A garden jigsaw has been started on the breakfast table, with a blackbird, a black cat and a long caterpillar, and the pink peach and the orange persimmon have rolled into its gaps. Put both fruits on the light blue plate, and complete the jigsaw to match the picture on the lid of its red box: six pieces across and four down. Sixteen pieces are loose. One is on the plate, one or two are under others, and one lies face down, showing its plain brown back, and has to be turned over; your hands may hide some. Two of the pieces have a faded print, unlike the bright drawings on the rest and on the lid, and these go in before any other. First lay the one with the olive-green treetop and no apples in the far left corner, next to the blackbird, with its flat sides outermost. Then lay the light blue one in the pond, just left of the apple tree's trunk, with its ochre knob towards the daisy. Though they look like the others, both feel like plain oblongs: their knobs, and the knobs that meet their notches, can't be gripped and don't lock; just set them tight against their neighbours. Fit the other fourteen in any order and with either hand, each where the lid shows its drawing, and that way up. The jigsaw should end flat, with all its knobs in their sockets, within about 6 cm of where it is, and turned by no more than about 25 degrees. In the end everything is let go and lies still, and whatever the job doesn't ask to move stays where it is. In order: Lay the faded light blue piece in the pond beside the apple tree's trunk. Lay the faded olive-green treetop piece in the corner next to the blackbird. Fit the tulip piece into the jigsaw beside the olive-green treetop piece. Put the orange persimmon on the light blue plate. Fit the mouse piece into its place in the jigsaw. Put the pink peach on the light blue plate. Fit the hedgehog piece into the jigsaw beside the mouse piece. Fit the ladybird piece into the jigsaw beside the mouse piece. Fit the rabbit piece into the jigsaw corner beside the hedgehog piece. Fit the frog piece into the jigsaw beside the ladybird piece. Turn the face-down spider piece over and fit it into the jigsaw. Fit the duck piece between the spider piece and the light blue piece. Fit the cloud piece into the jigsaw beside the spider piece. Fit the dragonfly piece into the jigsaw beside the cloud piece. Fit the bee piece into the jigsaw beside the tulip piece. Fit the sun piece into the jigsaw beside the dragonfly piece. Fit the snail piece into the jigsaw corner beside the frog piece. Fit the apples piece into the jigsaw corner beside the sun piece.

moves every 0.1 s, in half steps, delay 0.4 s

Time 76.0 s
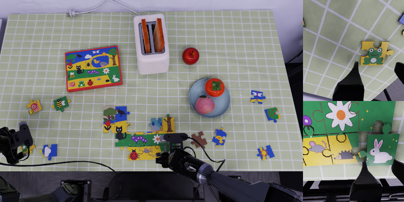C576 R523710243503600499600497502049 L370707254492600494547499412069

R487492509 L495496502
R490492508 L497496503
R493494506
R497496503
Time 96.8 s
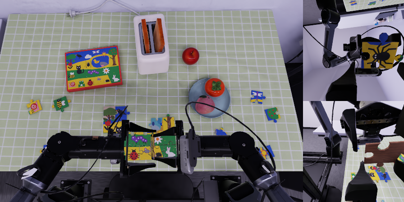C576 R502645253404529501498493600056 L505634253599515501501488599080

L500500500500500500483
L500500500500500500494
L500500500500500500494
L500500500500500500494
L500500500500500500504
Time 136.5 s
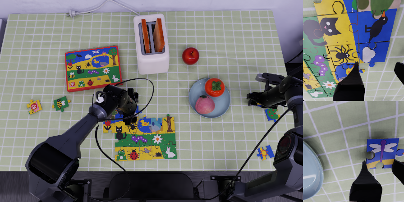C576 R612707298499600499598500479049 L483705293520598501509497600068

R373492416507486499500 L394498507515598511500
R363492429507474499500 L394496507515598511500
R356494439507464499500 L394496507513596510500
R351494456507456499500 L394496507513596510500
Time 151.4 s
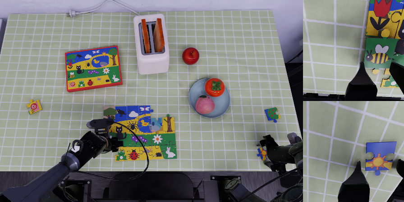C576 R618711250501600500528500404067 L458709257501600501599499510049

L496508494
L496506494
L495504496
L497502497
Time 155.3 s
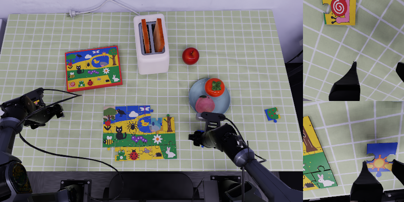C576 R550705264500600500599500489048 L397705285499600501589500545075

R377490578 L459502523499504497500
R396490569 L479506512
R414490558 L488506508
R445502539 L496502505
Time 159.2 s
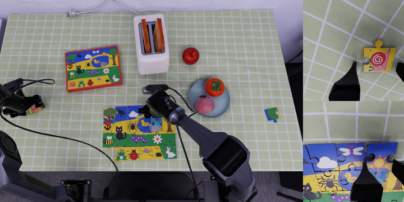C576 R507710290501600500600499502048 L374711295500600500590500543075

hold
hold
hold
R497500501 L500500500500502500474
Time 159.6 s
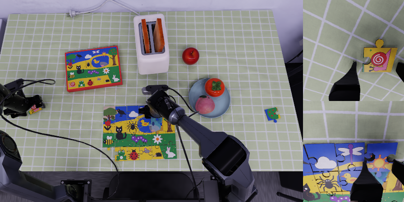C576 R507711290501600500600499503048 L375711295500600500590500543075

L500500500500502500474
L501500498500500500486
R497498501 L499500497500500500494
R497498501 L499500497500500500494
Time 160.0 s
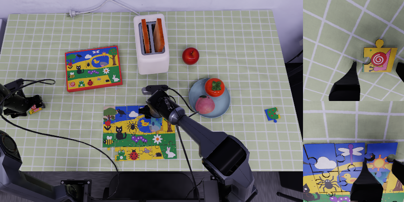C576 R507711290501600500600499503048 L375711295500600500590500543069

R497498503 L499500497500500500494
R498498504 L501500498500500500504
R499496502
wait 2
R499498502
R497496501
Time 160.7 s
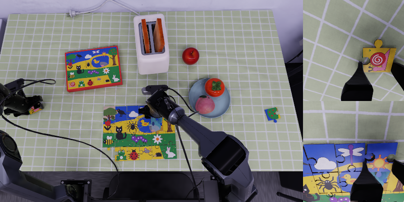C576 R507711290501600500600499503048 L375711296500600500590500543056

hold
hold
hold
hold
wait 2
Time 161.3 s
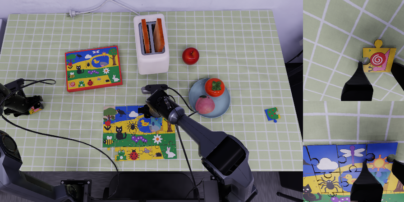C576 R506711291500600501600500503048 L375711296500600500590500543056

hold
R501502498
hold
hold
R503502497
R503502497
R502502496
R503502497
R503502497
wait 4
R499498502500500500514
R500498500500500500509
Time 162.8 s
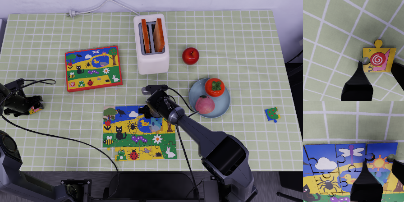C576 R507711290501600500600499503048 L375711296500600500590500543056

hold
hold
hold
hold
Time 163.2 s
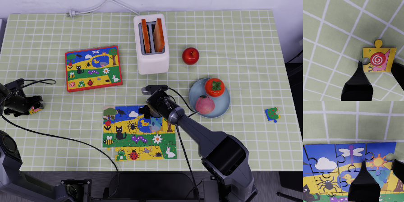C576 R507711290501600500600499503055 L375711296500600500590500543056

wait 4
R503482497500498500518 L503482497500504500500
R510464493500496500518 L510466493
R534462478498488499510 L532456482500516500500
R559468461496482498500 L554450472502526501500
R598484443493474497500 L589464455502542501500
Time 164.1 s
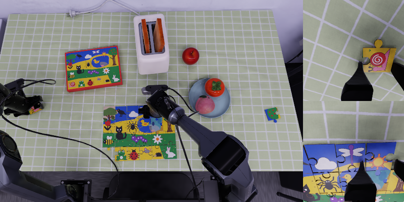C576 R507711290501600500600499503061 L375711295500600500590500543056

R623496437493470497500 L610478442504552502500
R639500440494470499500 L620488438504562502500
R639502445496474500500 L620492443507566503500
R642502453495482502500 L620490444508572501500
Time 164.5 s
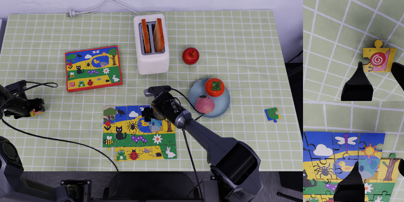C576 R512705286501600500600499510074 L381706291501600499594499535056

R643502460496488500500 L620490443508576501500
R646502468496496500500 L620492443508584501500
R649502476496504500500 L623492442508588501500
R652502485495514498500 L623494442506596501500
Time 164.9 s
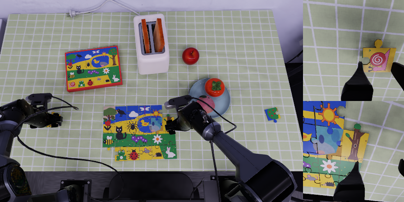C576 R535704274502600494597499524074 L403705278502600497600499501056

R654502491495520496500 L623492442507602499500
R654502500495522496500 L624494440507612499500
R658502506494522495500 L626494441507618499500
R656502514492516494500 L609500448507604499500
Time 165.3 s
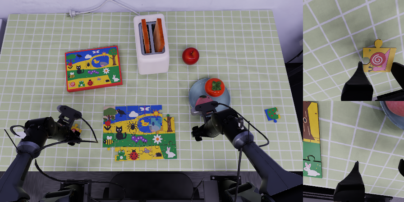C576 R559704269502600491597500523074 L424704265501600498589498455056

R657502523492512494500 L593504459507590499500
R655504531491502496500 L565516477507564499500
R653504536488496497500 L544524489507544499500
R649504544487486499500 L527526499504524500500
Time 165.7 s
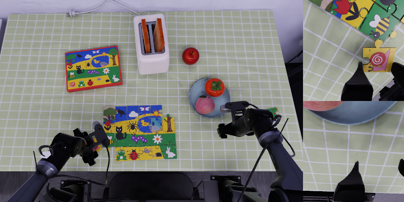C576 R584704270501599490600499508074 L445704253501600498545498411056

R647504549487480501500 L515520505504514500500
R627506544488478501500 L509510509503508499500
R605510539490478502500 L507504510
R571514523490482502500 L505500509
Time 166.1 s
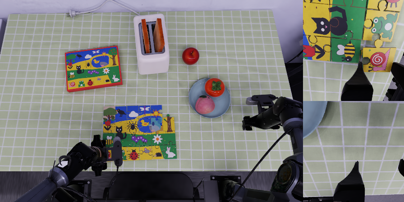C576 R609704277503599487600497504074 L455707247501600499512499401056

R549518513489486504500 L505500509
R526514501492492503500 L505500509
R515510496495496502500 L505500509
R508506493 L505498509
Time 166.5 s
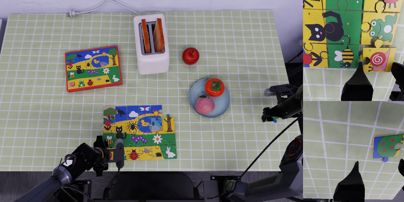C576 R629705286504599484599498515074 L456709246500600499507499400056

R508504493 L503498508
R507504494 L504498506
R507504494 L504498506
R505504494 L502498505
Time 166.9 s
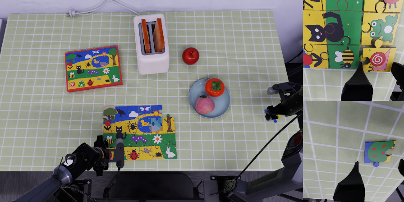C576 R632706287504598483598499519074 L456709247500600499507499400056

R504502495 L502498505
hold
hold
hold
hold
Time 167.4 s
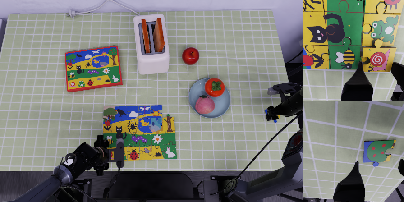C576 R633707287504598482598500519074 L456709247501600500506500400056

R501510498498498499500 L498502499
R502520496498496499500
R502526496 L497504501
R501528498 L496506500
R500524500 L496506500
R499520502 L495506498500502500500
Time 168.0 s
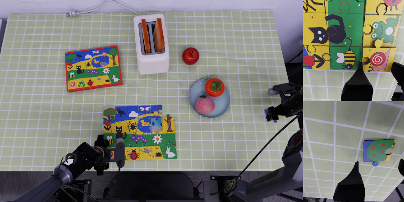C576 R633707286504598480598500520074 L456709247501600500506500400056

R499514502 L495506496
R499510502 L494506495
R499508502 L493506492
R499506502 L493506492
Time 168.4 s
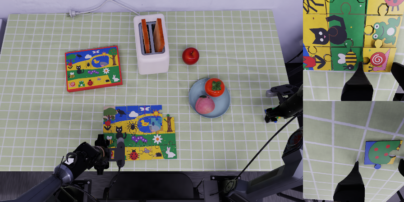C576 R633710285504598479598501521074 L457710248501600501506500400056

R499506502 L494504493
R499506502 L497502497
R498504499
R498504499
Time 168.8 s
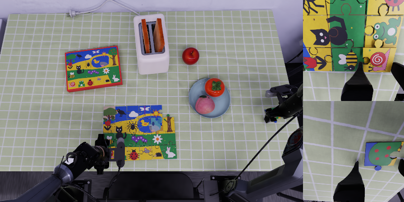C576 R633711285504598479598501521074 L456710248502600501505501400056

R498504499
R498504499
hold
hold
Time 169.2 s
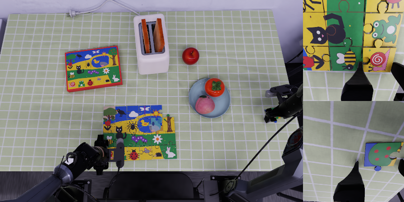C576 R634711285504598480598500521074 L456710248501600500505500400056

R498502499499500502474
R498502499499500502474 L498500499
R498502499499500502485
R498502499499500502494
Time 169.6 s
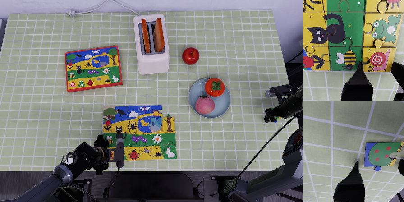C576 R634711285504598480598500521074 L456710248501600500505500400055

R498502499499500502494
R498502499499500502494
R498502499499500502504
hold
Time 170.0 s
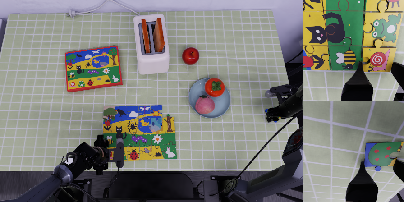C576 R634711286505598480598500521055 L456710247501600500505500400055

L503500499
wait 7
L501500498
hold
L501500498
L503498499
hold
hold
hold
hold
L500498500500500500514
L500498500500500500509
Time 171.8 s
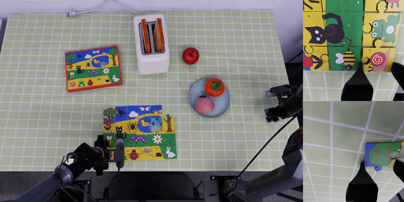C576 R634711286505598480598500521055 L456710247501600500505500400055

hold
hold
hold
hold
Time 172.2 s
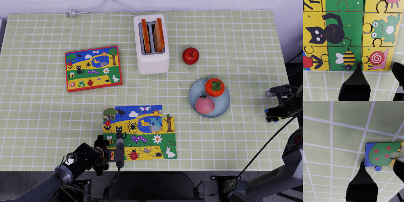C576 R634711286505598480598500521055 L456710247501600500505500400063

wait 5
R495484496500504500500 L497484503500498500506
R491468491501508498500 L491466505500496500506
R467458472503526497500 L468464512500480500500
R445450453506542496500 L447470520497466501500
R412458432510564493500 L419476529497448501500
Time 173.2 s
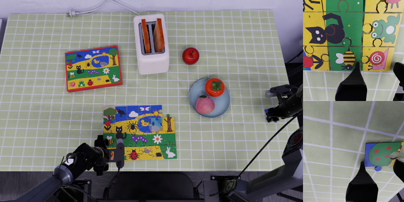C576 R634711286505598480598500521055 L456710247501600501505500400066

R389472421510576492500 L400476536497434501500
R373482421510580492500 L390464540497428501500
R369486430513576491500 L387454541497428501500
R364486441514566493500 L401454534497440501500
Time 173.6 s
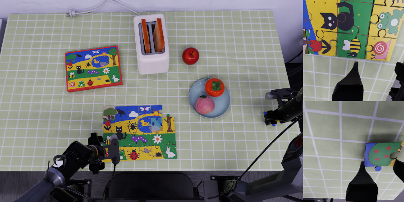C576 R628708279502598479600500508055 L451705250501600501518501402070

R360488450513556495500 L418458526496452498500
R354490463513540501500 L444472516496468498500
R350490474512526503500 L463482509496480498500
R346490492513514506500 L481494503496490500500
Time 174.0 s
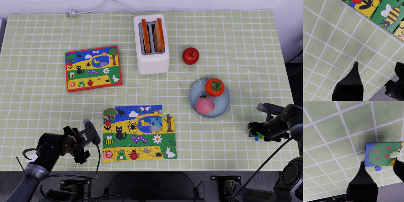C576 R607706265497598481594496467055 L433699257500600501556501417070

R342490505513510506500 L489500500
R343492526512516508500 L495502498
R344492539512524508500 L496504498
R347492560510542507500 L496504498
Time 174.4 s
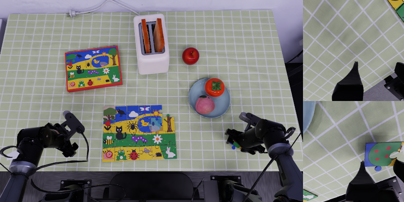C576 R583705258494599485586498450055 L424694261500600501571501430070

R351490577508554506500 L496502498
R355490592504570506500
R361490599501578507500
R368490607499588508500
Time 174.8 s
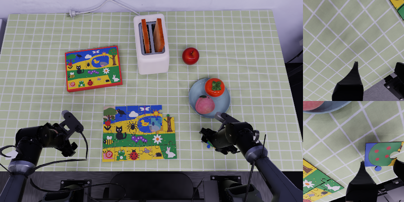C576 R558705260491599489583502444055 L423694261500600501572500430070

R374490612497594507500
R395488602494586508500
R412486587494574508500
R442498555493552506500
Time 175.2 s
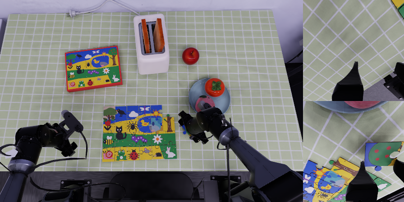C576 R536706275487599494557502418055 L423694261500600500572500431070

R460510535494536504500
R477512516496520500500
R482506510499512502500
R486494507501506503500
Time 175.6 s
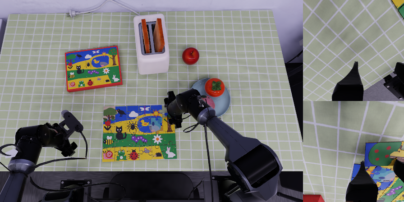C576 R520707292481598499515502401055 L423694261500600500572500431070

R489488506
R490484507
R490484507
R490484507
